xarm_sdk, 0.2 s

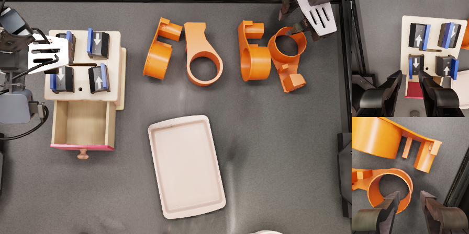R 333 -258 67, -6 16 -99, 94 34 0, 31. L 196 234 191, 2 0 -100, 5 -100 0, 28. Camera 0 3 833, 16 -2 -99, 0 -100 2
right.set_servo_cartesian([333.1, -258.3, 67.3, -179.7, -9.6, 109.7])
right.set_gripper_position(417)
left.set_servo_cartesian([195.7, 234.5, 190.8, 179.9, -1.4, 2.9])
left.set_gripper_position(382)

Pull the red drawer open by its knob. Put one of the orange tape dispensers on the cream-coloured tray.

right.set_gripper_position(423)
left.set_servo_cartesian([193.1, 234.6, 178.4, 179.7, -0.1, 2.5])
left.set_gripper_position(380)
